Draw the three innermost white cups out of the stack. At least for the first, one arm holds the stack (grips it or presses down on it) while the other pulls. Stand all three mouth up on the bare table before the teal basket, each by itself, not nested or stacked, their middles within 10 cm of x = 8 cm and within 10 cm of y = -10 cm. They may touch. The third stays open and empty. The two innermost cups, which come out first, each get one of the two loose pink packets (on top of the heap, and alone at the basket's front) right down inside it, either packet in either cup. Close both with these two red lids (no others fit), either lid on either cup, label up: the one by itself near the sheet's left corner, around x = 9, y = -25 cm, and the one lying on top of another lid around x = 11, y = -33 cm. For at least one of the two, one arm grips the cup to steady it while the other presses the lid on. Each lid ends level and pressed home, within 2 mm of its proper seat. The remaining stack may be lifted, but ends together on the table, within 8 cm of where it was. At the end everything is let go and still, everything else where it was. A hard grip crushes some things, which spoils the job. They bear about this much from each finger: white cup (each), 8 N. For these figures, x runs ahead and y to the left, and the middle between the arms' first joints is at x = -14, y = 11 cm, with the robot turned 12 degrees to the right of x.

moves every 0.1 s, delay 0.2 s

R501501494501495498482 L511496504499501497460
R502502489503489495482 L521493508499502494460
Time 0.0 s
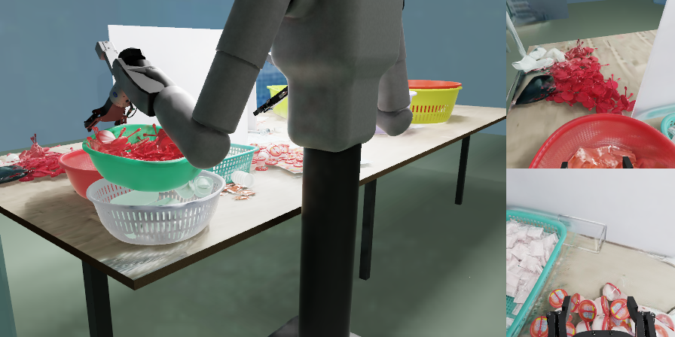C515 R507552641427560534542499591070e598541558 L399550557447560560576502565071e479537457

R503504481505482491488 L536484517499503491460
R504506475505476488500 L546480520497504489461
R506507474506475487500 L549477522497506490473
R507506475507475488500 L552478519495506488491e466480510
R506506474506474488500 L559481519495507486500e477486520
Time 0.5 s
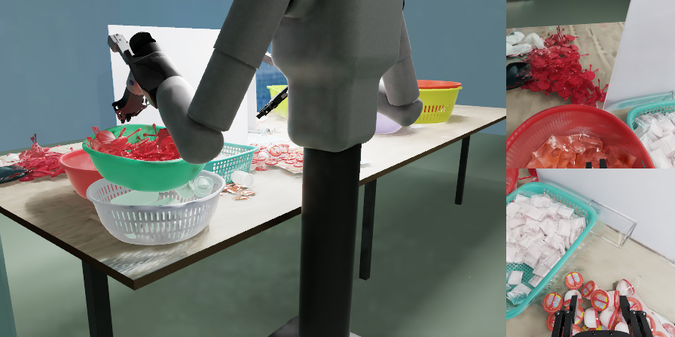C515 R507553631428567516513490599053e607535567 L415546563459569560578491562005e475536461

R506507475506475487500e524461542 L562483518494506485500e467477514
R505505476507475488500e521457544 L564490514495507485500e457466501
R508507476508474487500 L559498506494506487500e456462493
R507505475507475487500 L545508497494505491500
R505504477507475488500e495465535 L545514495496505490500
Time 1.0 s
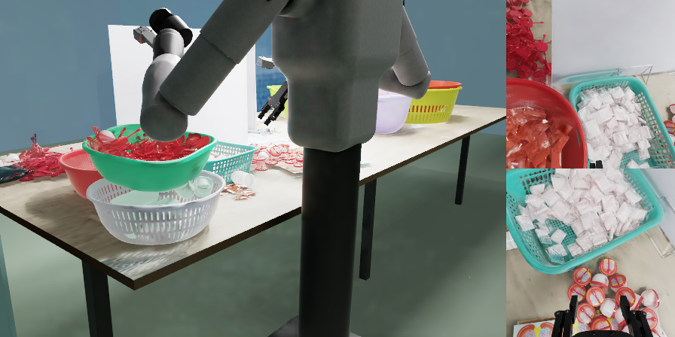C515 R510556615444582491459482589053e617518586 L447541571488581557579473555000e461526463

R504502477507474489500e490466534 L549522492497504488500
R506503479507475488500 L550527488496505488500e499498487
R503502478507475489500 L552528487496505487500e496495486
R500502476507475490500e476461533 L547528486496504489500
R503502479507474489500e471455533 L550528487496505488500
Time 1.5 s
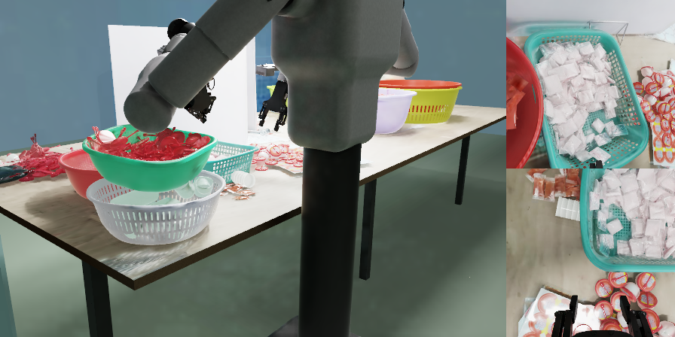C515 R513560601471593479420488558053e611504601 L472551567510585552576460551000e457523459

R503501481508473488500 L552529487496505487500e504503492
R500502480511474491500 L542522490497504489500e499498493
R496503476513474495500 L528517490497503493500
R496508468515475500500 L513508495499501496500
R495511465516476504500 L505504498
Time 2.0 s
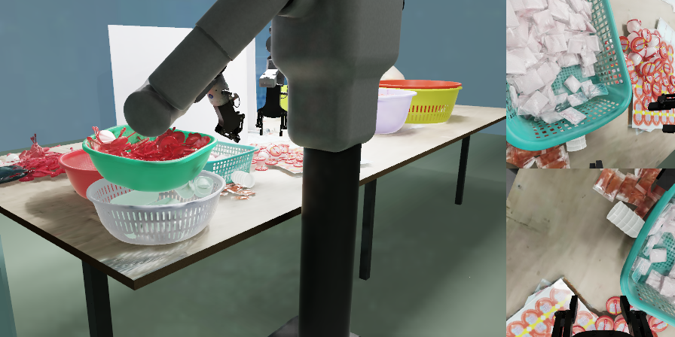C515 R515563588496599487401498516053e596490613 L493563562530584546571448548000e458523455

R497515459515476504500 Le491492501
R497516459515476503500e457498503 Le489490501
R497516459515475503500e446494501 L498500499
R495515463516475504500
R490514464516475503500
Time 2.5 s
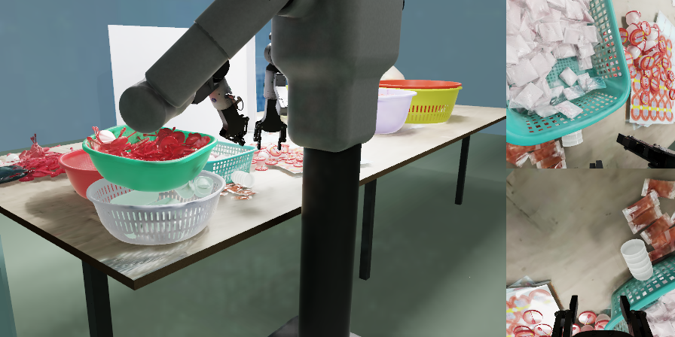C515 R513570573490599512403493477053e579489614 L495564561531583546570447548000e457522455

R485513464516475503500e410479476
R480508476514480503500e425479472 Le492491502
R481504486511485502500 Le491491501
R488501493506493502500 L498501500
R497500497502498501500e489495494
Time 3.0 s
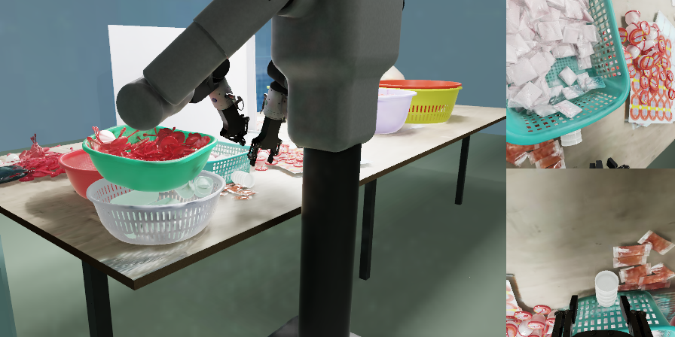C515 R505576557475591532420500439053e545483607 L495564561531583546570448548000e455520455

hold
hold
hold
hold
hold
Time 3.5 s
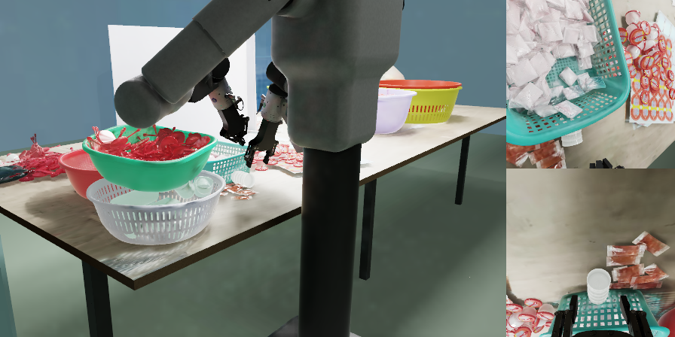C515 R504576556474591533421500438053e540482604 L495564561531583546570447548000e455520455

hold
R496510503 L501511503499500500508
R493521507 L503523506
R493526509 L507528507500501500500
R494525508e491499494 L508528506
R497515506e488491493 L506517502
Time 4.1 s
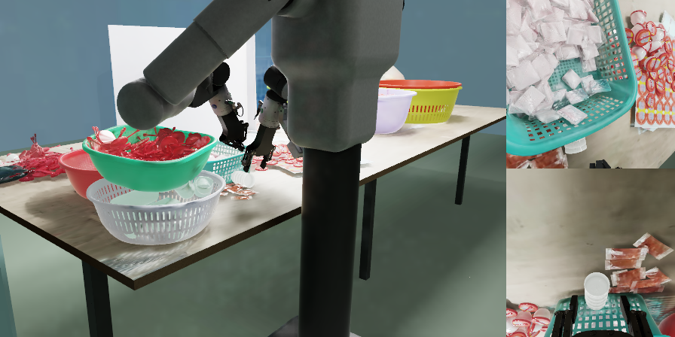C515 R502581558473590533422499438053e540483604 L495569563530583546571448548000e456521456

R496507506 L506514502499502499500
R496507504 L504515504
R498508503 L505516503
R499507502 L504512502
R499506502e495496497 L504510502
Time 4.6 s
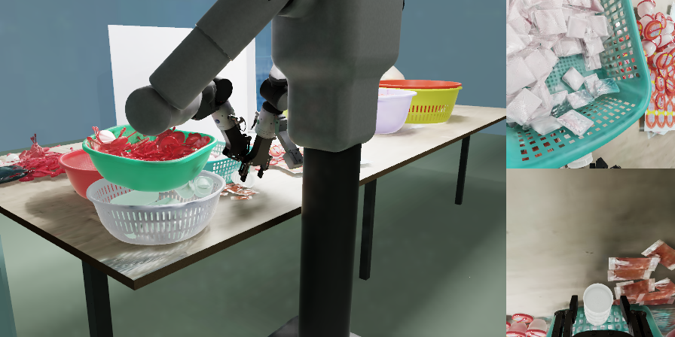C515 R500588560474590533421500438053e537483602 L496579566531583545571448547000e459524458

R499506502e494496496 L503508501
R497504503 L503507500
R498504503 L503506500
R499503501 L502507500
L502507500
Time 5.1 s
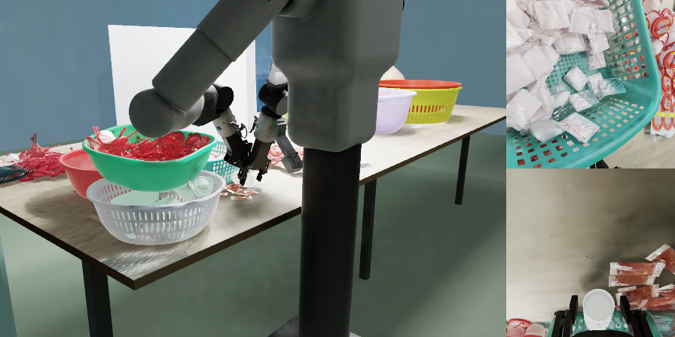C515 R499591561473590533422500438053e536483601 L497583567531583545571448547000e460525459

L502506499
R501501499500499499495 L503503499
R501501499500499499495 L502501499
R500500500500500500495
R500500500500500500495
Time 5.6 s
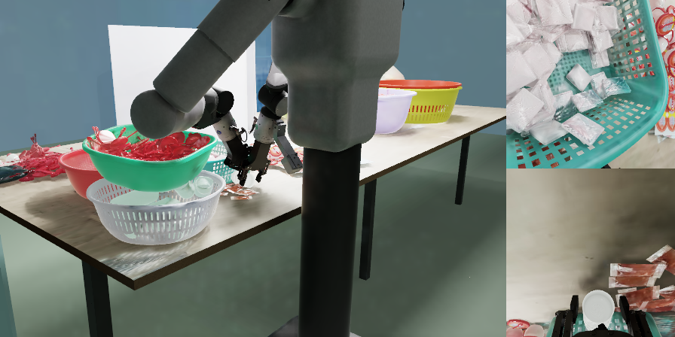C515 R499591561474591533422500438049e535483601 L497585566531583545571448547000e460526459

R501500500500500500495
R501500500500500500495
R500500500500500500495
R500500500500500500495
hold
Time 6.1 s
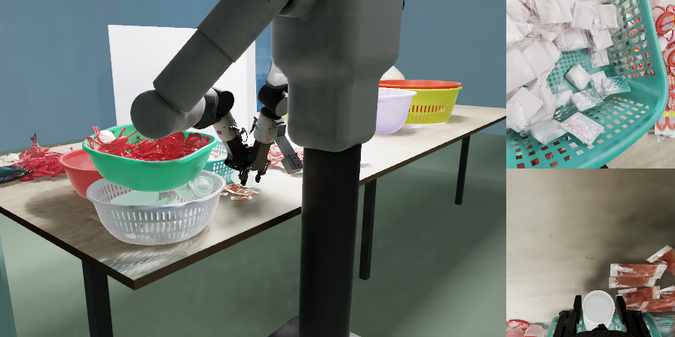C515 R499591561474591533422500438042e535483601 L497585566532583545571448547000e460526459

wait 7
L500501500
L500502500
hold
hold
hold
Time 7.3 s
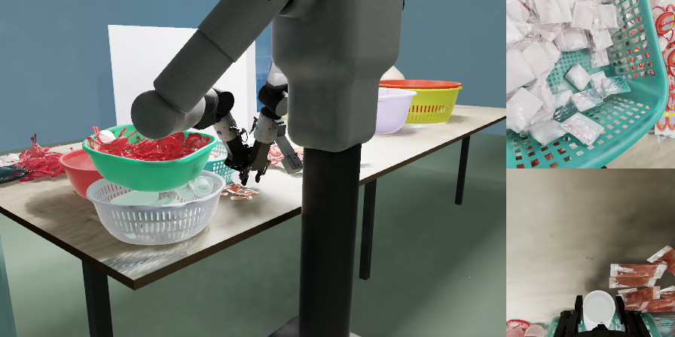C515 R499591561474591533422500438041e535483601 L497586566532583545571448547000e460526459

hold
L501501500
L501502500
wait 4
R503500497
R505500493 L500501499
R507500491
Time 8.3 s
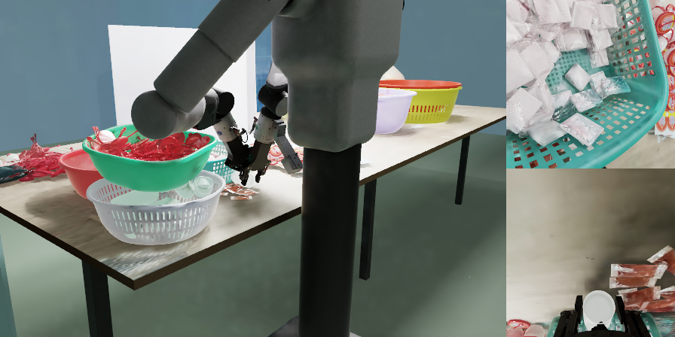C515 R500591561474591533422500438041e535483600 L498586567532583545571447546000e461526459

R508500490
R508500491
R508500490
R510496497497501499500
R513493504495503499500
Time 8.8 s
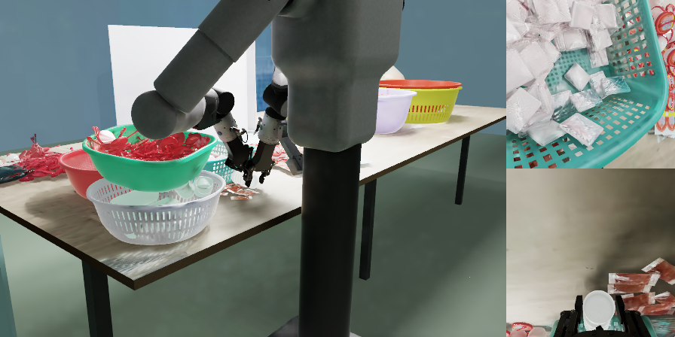C515 R503591557473590533422500438041e535484600 L498586567532583545571447546000e461526459

R519486514492506499500 L499497500
R524482516490507499500 L499494500
R521485517485512499500 L495494505503500503500
R515491514481515499500 L491493511507500506500
R511494516479517499500 L495495507505500503500
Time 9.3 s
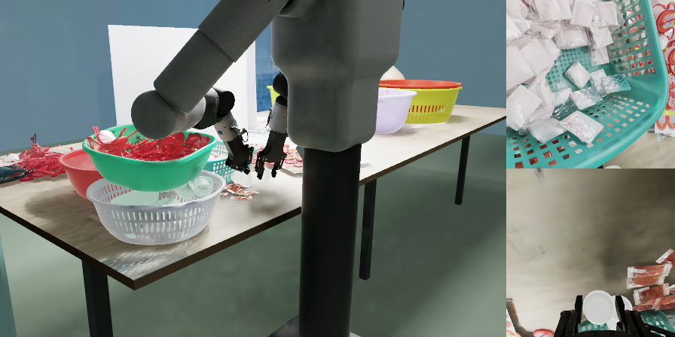C515 R512586560478595521417493445041e550480609 L498585566531584545572448547000e460526459

R509495515477517498500 L500497502
R508497517477519498500 L499498501
R506498518478519499500e561503498 L499497502
R508499517478518498500e552504494 L499498502
R509499516477518498500 L499498501
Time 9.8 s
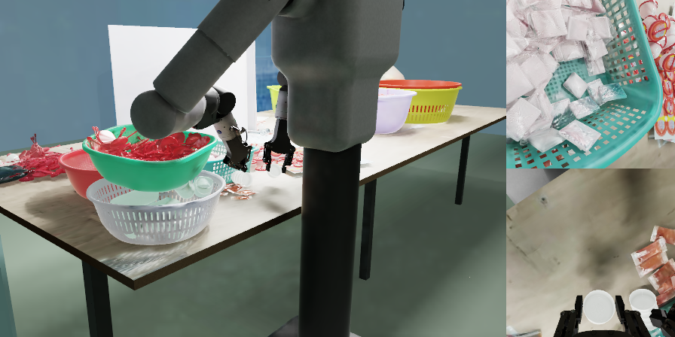C515 R518584565483597485405479476041e584478617 L496584568528582549574449544000e460526458

R509499517477518498500 L499498501
R509500518477518497500 L499498501
R509501517478518497500 L499498501
R509502516478517498500
R508505513477517498500
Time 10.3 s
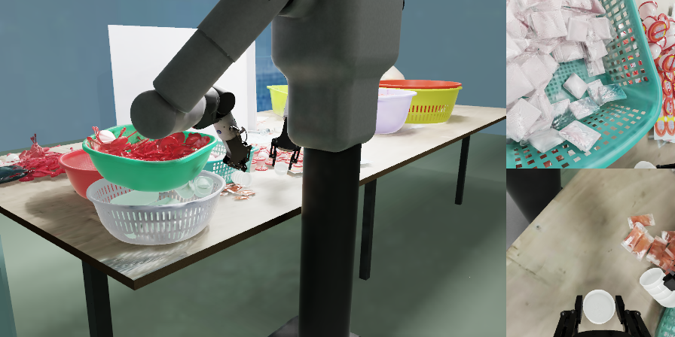C515 R523582571475581447403483520041e602480614 L496584569528582549574448544000e460526458

R508510512478517496500
R508517506482513496500
R505521502486510498500
R503516499492505498500
R503511499
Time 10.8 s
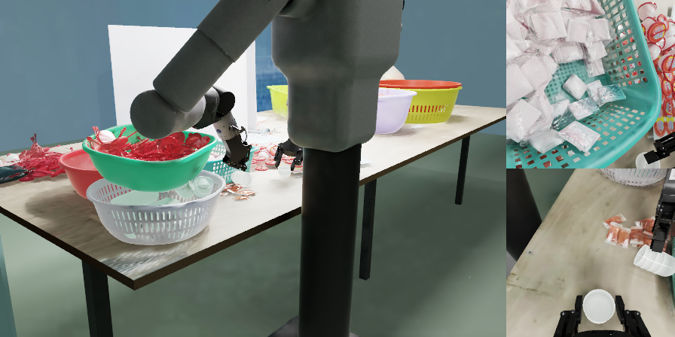C515 R525585575459559430413498549041e602484613 L496584569528582550574448544000e460526458

R499503499
hold
R499500499500500500512e503503498
R500500500500500500512e503503498
R500500500500500500508
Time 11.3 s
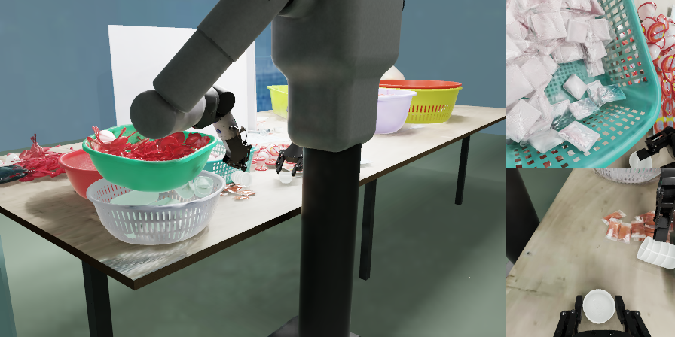C515 R525588575460558429413500549042e600487613 L496584569528582550574448544000e460526458

hold
hold
hold
hold
hold
hold
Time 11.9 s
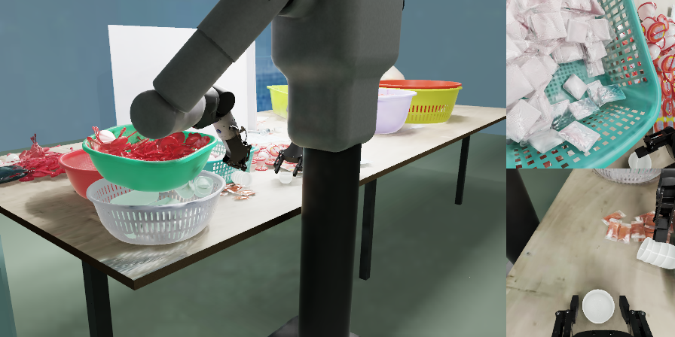C515 R525588575460558429413500549051e601487613 L496584569528582550574448544000e460526458

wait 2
R500493500502499500500
R500486500504497501500
R496481500510493502500
R493481498515490502500
R488483495519488504500
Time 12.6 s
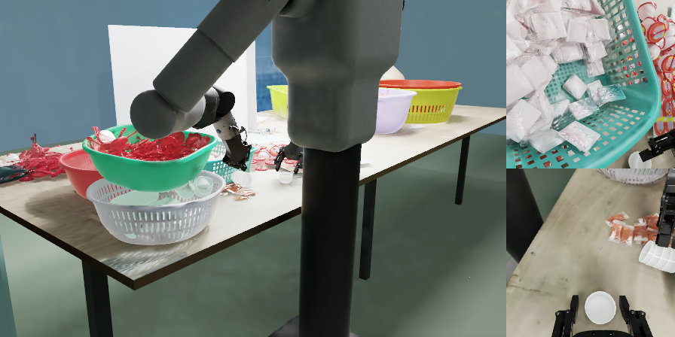C515 R527585574465564432410497544051e602485613 L496584569528582550574448544000e460526458

R487490495522486504500
R486492492522484503500
R485494491522484503500
R485494489522484503500
R486495488522483503500
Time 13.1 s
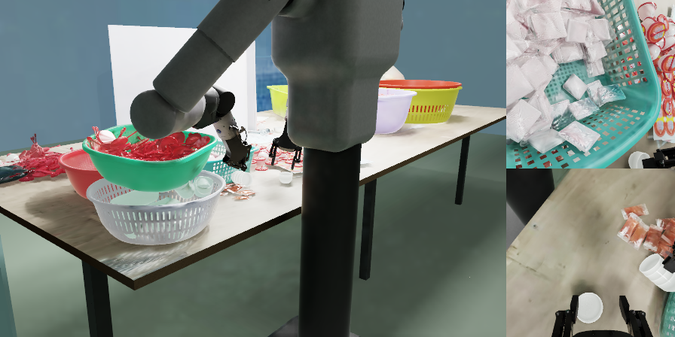C515 R522582573476585452403483518051e603480613 L496584569528582550574448544000e460526458

R487496487522483503500e474506505
R489497487522483502500e469508505
R489497484521483502500
R488497484521483502500
R489498486522483501500
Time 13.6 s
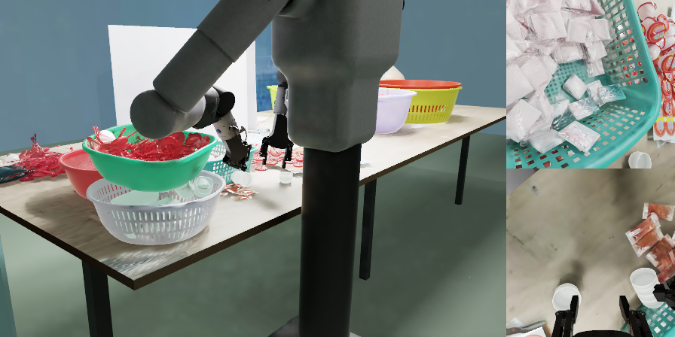C515 R516581571482598488404480481051e589481616 L496584569528582550574448544000e460526458

R489499487522483501500
R482500482522483501500
R476502478521483501500
R473503478516486501500
R475504482512490500500e438489467
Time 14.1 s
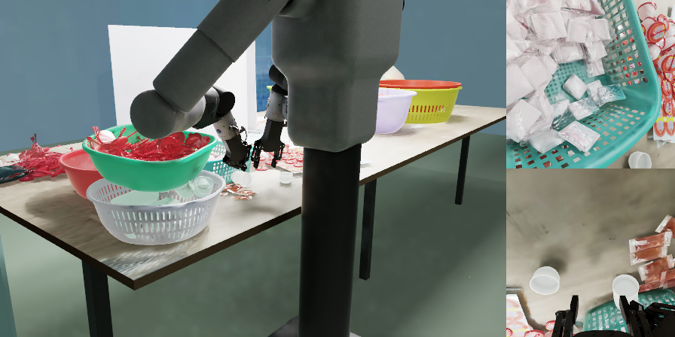C515 R508581565478595524414493449051e560483613 L496584569528582550574448544000e460526458

R485502490506495500500e463488479
R492499499503497501500
R500500502
hold
hold
